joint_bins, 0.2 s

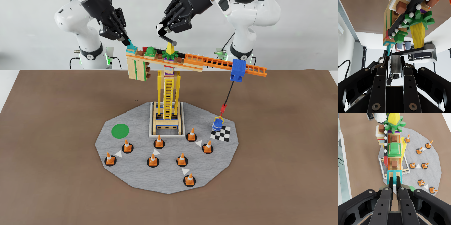R joints 53 -34 -25 -126 10 119 -48, 415 -149 401, 14 53 -84, 97 -26 0, 8. L joints -9 -21 -27 -117 -57 127 -112, 418 -37 447, 15 -76 -63, 98 20 -1, 23. Camera 1055 -45 890, -59 4 -81, 3 100 3

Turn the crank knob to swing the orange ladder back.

128 128 128 128 128 128 128 23 128 128 128 128 128 128 128 65
